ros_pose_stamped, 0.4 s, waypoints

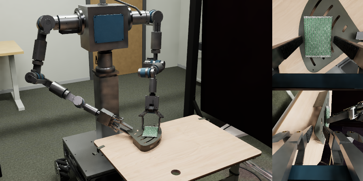R 380 -7 43, 66 64 -39, 27 28 92, 33. L 454 102 51, 29 -21 -93, -60 -80 -1, 93. Camera 1914 -770 933, -83 44 -34, 47 88 0
right_pose: {position: {x: 0.3799, y: -0.0070, z: 0.0435}, orientation: {x: 0.321, y: 0.769, z: 0.508, w: 0.215}}
right_gripper: {position: 0.0333}
left_pose: {position: {x: 0.4544, y: 0.1023, z: 0.0508}, orientation: {x: 0.932, y: -0.312, z: 0.176, w: 0.054}}
left_gripper: {position: 0.0925}

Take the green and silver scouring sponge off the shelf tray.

right_pose: {position: {x: 0.3805, y: -0.0068, z: 0.0442}, orientation: {x: 0.321, y: 0.769, z: 0.509, w: 0.215}}
right_gripper: {position: 0.0343}
left_pose: {position: {x: 0.4609, y: 0.0964, z: 0.0416}, orientation: {x: 0.932, y: -0.313, z: 0.176, w: 0.054}}
left_gripper: {position: 0.0934}
